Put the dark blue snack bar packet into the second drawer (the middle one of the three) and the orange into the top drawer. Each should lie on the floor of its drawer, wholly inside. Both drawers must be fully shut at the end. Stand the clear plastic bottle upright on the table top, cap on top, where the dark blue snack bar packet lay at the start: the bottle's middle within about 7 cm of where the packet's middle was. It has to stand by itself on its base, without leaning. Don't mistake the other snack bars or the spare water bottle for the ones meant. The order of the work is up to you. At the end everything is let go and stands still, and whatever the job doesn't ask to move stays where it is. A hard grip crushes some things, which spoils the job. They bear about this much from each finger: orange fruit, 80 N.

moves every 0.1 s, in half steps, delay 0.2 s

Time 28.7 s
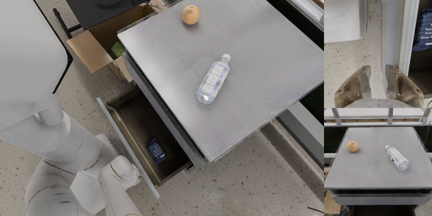C569 R472772264518598500418515445036e471620222

R581520559505498496540e565544505
R579520558505498496540
R572520554504498498540
R572518554504498498540
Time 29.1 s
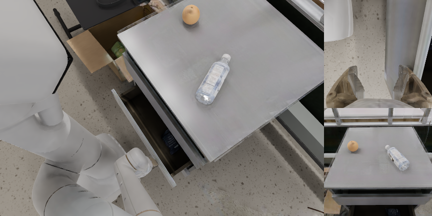C569 R488776274521598503419519445093e482626225

R560510544503498499530
R550504538501498498517
R539502529501500498505e518512509
R535502524e517512506
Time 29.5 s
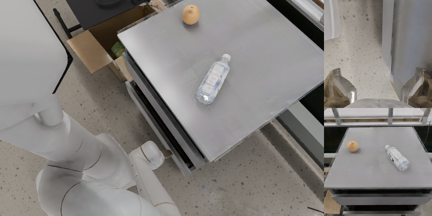C569 R501778283522597505420521444137e491631228

R520500513
R509500508
R507498507
R507496507
